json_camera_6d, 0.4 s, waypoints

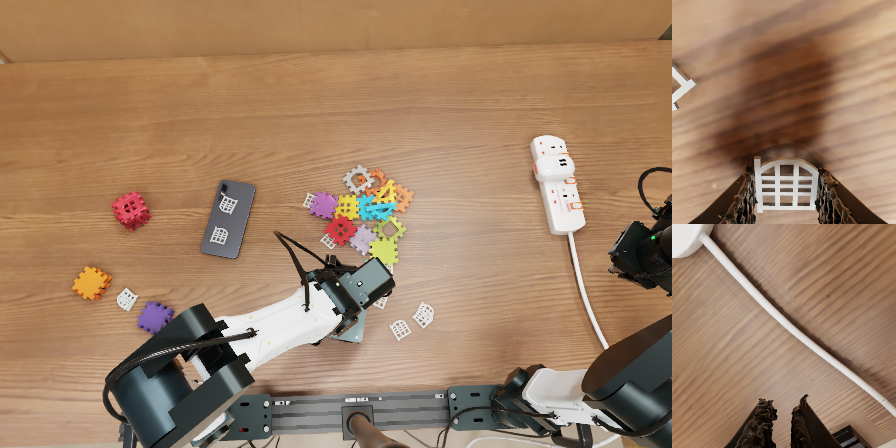R 459 73 779, 0 34 94, 77 60 -22, 6. L -3 181 878, 3 31 95, 99 15 -8, 27. Camera 908, -1 -33 -94
{"right": {"position": [0.459, 0.073, 0.779], "rotation": [0.637, -0.726, 0.261, 0.771, 0.597, -0.220], "gripper": 0.006}, "left": {"position": [-0.003, 0.181, 0.878], "rotation": [0.167, -0.938, 0.304, 0.986, 0.150, -0.077], "gripper": 0.027}}

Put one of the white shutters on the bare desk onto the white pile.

{"right": {"position": [0.459, 0.073, 0.779], "rotation": [0.637, -0.726, 0.261, 0.771, 0.597, -0.220], "gripper": 0.005}, "left": {"position": [-0.115, 0.074, 0.875], "rotation": [0.294, -0.918, 0.266, 0.954, 0.264, -0.142], "gripper": 0.022}}
